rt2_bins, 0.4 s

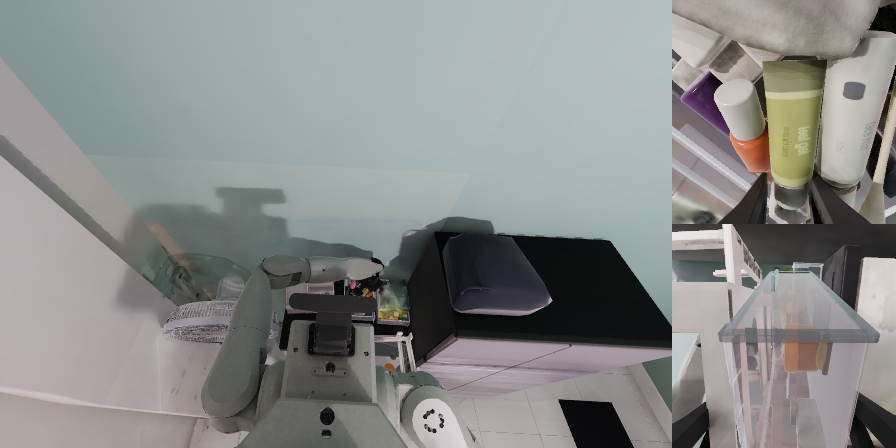R 75 -234 71, 98 -21 2, 1 -5 -100, 71. L 523 -168 73, 0 -1 -100, 67 74 -1, 25. Camera -62 -3 1315, 62 1 -78, 5 -100 2

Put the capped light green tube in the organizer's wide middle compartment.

0 128 128 128 128 128 128 170 129 129 128 128 127 128 229
